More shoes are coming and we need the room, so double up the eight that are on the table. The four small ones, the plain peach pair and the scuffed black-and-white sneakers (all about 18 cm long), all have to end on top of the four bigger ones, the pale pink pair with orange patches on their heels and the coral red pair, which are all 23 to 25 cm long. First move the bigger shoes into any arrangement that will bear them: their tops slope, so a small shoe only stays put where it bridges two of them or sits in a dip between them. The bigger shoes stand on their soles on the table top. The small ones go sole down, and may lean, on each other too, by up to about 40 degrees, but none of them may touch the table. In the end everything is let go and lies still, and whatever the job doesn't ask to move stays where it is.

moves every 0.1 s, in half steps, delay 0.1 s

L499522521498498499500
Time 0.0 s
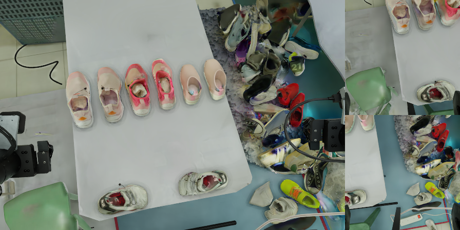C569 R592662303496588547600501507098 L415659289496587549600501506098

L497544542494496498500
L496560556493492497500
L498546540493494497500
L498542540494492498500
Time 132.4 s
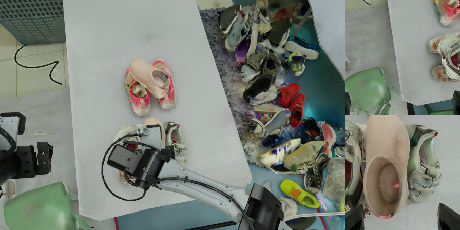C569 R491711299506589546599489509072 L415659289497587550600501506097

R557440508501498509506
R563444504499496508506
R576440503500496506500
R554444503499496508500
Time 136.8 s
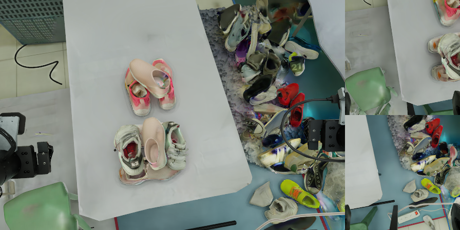C569 R594664303501589545600498503097 L415659289497587550600501506097

R485484501505490508500
R485484499505490508500
R487484500505490508500
R487484500505492508500
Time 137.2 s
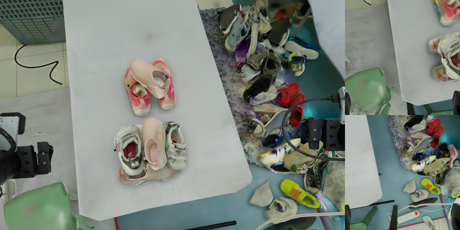C569 R594664303500589545600498503097 L415659289497587550600501506097

R485484499505492508500
R485484499505492508500
R485484499505492508500
R485484499505492508500
R485484499505492508500
R485484499505492508500
R487484500504492506500
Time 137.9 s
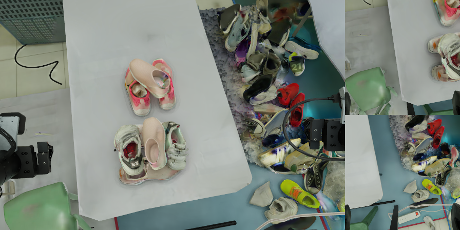C569 R593664303499589545600499504097 L415659289497587550600501506097

R491488501503494503500
R496494500
hold
hold
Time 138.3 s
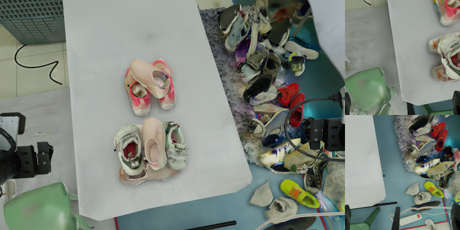C569 R592662303496588547600501507097 L415659289497587550600501506097

hold
hold
hold
hold
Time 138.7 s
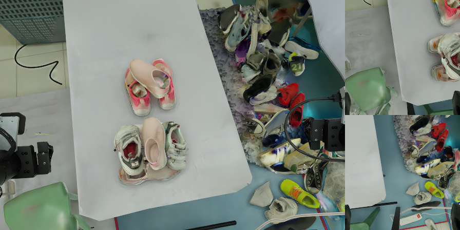C569 R592662303496588546600501507097 L415659289497587550600501506097

hold
hold
hold
hold
